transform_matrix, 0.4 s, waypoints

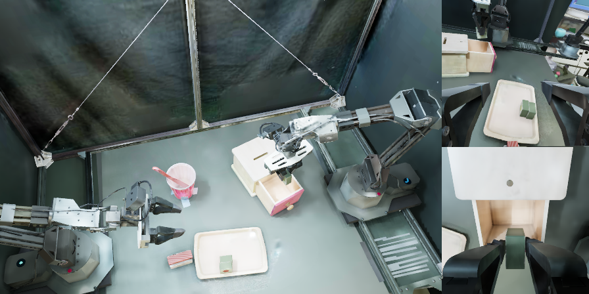R 62 -201 153, 0 -1 -100, 26 -97 1, 20. L -32 147 212, -13 -96 -24, -97 8 21, 61. Camera -442 141 1094, 57 -15 -81, -25 -97 0
right matrix: 0.966 0.258 0.004 0.062 0.258 -0.966 -0.011 -0.201 0.001 0.011 -1.000 0.153; gripper: 0.020
left matrix: 0.185 -0.974 -0.128 -0.032 -0.259 0.077 -0.963 0.147 0.948 0.211 -0.238 0.212; gripper: 0.061

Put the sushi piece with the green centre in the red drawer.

right matrix: 0.966 0.260 0.001 0.057 0.260 -0.965 -0.017 -0.200 -0.003 0.017 -1.000 0.097; gripper: 0.000
left matrix: 0.184 -0.975 -0.128 -0.032 -0.259 0.077 -0.963 0.147 0.948 0.210 -0.238 0.212
